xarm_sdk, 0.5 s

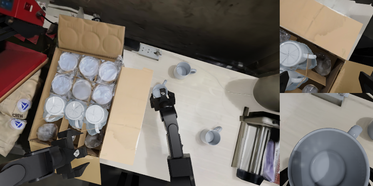R 534 -49 101, 66 33 -67, 45 -89 0, 82. L 230 189 456, 24 -44 -86, -88 -47 0, 99. Camera 375 20 1127, 13 4 -99, 24 -97 0
right.set_servo_cartesian([533.7, -48.9, 101.1, -179.9, -47.8, 26.6])
right.set_gripper_position(699)
left.set_servo_cartesian([230.5, 188.7, 456.0, -179.8, -30.2, -61.9])
left.set_gripper_position(844)

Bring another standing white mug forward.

right.set_servo_cartesian([474.4, -71.1, 109.7, -180.2, -49.2, 26.9])
right.set_gripper_position(579)
left.set_servo_cartesian([230.4, 188.8, 456.1, -179.8, -30.2, -61.9])
left.set_gripper_position(843)
